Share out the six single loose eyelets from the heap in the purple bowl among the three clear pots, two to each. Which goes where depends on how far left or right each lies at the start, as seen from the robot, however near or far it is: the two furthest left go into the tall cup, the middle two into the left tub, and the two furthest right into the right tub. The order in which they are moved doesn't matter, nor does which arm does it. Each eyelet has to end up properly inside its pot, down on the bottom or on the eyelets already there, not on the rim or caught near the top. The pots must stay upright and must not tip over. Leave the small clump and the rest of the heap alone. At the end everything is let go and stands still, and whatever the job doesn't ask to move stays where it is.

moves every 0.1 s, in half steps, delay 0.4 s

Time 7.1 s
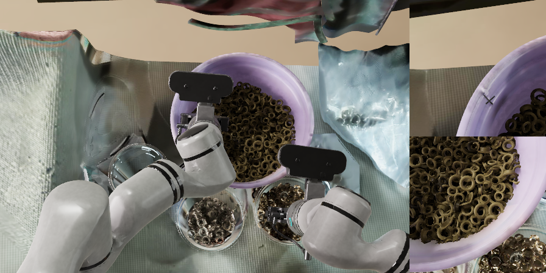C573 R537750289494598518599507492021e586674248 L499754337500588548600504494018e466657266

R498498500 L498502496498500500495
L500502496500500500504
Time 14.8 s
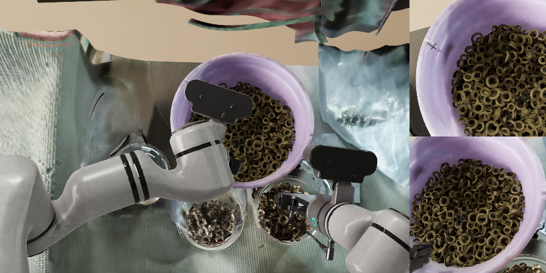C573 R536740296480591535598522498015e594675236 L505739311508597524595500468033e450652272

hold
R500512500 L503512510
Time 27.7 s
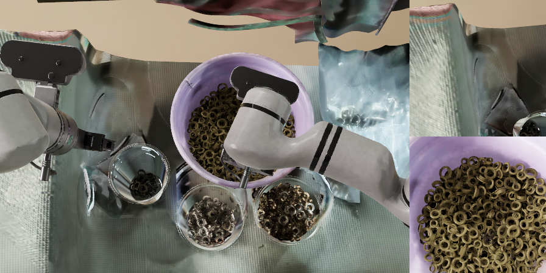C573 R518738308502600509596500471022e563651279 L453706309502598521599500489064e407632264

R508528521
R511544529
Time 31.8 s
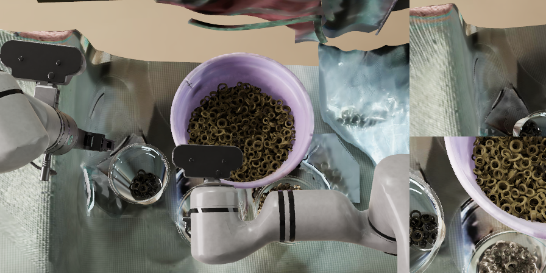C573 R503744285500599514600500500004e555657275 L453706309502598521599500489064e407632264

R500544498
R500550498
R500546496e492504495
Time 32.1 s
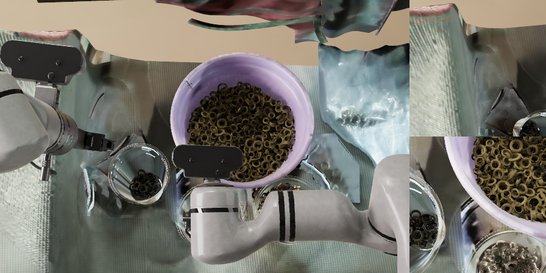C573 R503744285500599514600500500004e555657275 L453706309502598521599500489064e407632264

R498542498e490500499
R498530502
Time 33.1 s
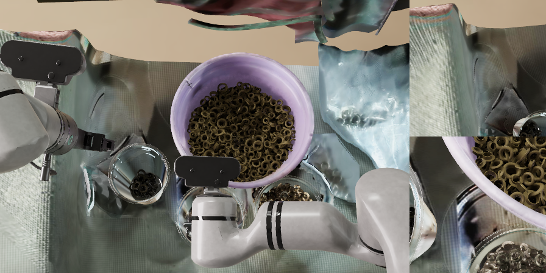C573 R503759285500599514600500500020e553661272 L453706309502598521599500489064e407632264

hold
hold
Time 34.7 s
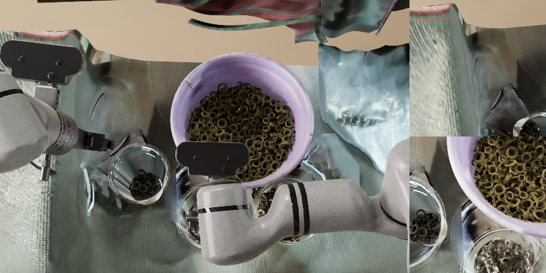C573 R506734285499599515600501502021e559651279 L453706309502598521599500489064e407632264

R626476528516488499500
R622476525514490499500e637466424
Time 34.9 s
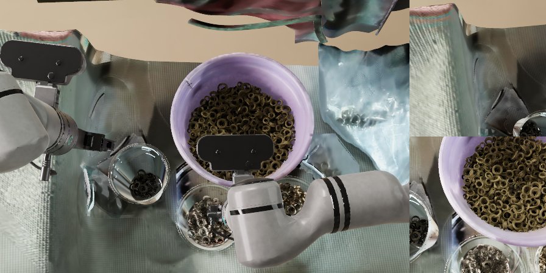C573 R515727287497598519600502508044e569647280 L453706309502598521599500489064e407632264

R597482519510494499500e605472425
R573488515508498501500
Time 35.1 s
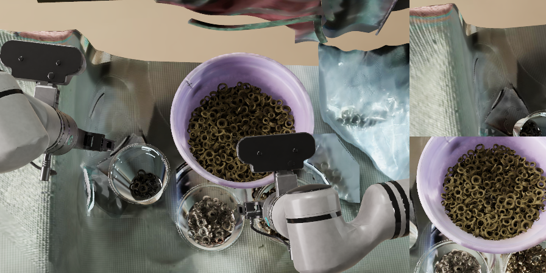C573 R528724289495597524599501514062e583644278 L453706309502598521599500489064e407632264

R535492507
R518496506
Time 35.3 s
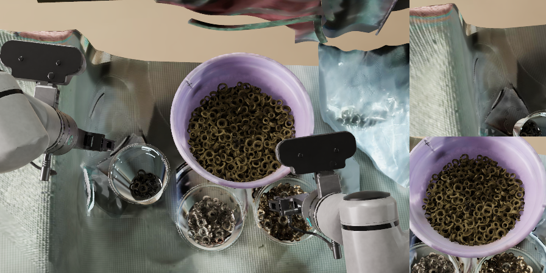C573 R539721292493595529598501520063e597640273 L453706309502598521599500489064e407632264

hold
hold
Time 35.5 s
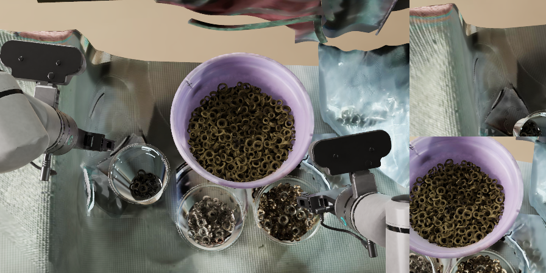C573 R548720293492594532597500523063e606638266 L453706309502598521599500489064e407632264

hold
hold
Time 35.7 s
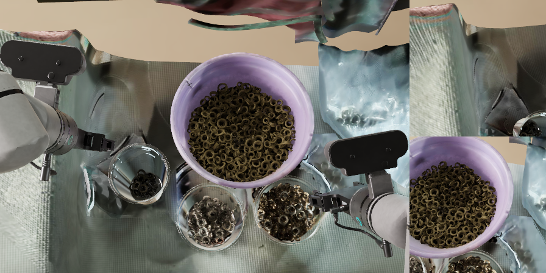C573 R552719294492594533597500523063e610636263 L453706309502598521599500489064e407632264

hold
hold
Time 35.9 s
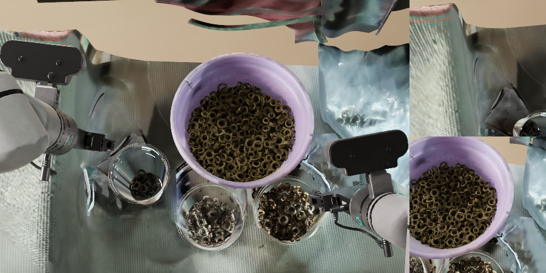C573 R551719294492594533597500523063e610636263 L453706309502598521599500489064e407632264

hold
hold
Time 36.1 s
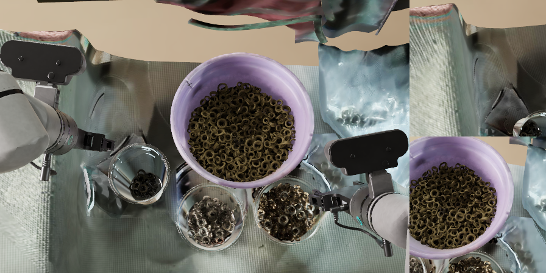C573 R552719294492594533597500523063e610636263 L453706309502598521599500489064e407632264

hold
hold
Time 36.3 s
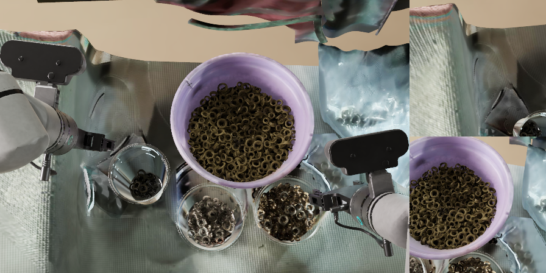C573 R552719294492594533597500523063e610636263 L453706309502598521599500489064e407632264

hold
hold
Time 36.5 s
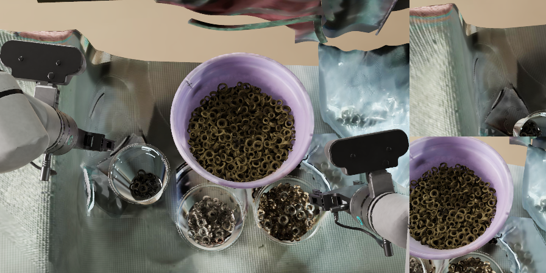C573 R552719294492594533597500523063e610636263 L453706309502598521599500489064e407632264

hold
hold
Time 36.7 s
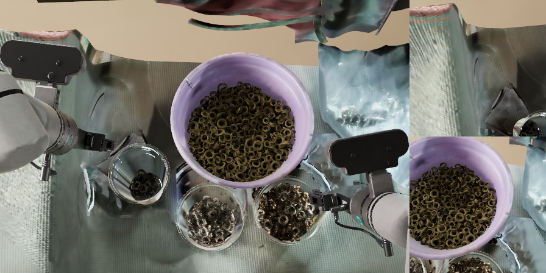C573 R552719294492594533597500523063e610636263 L453706309502598521599500489064e407632264

done
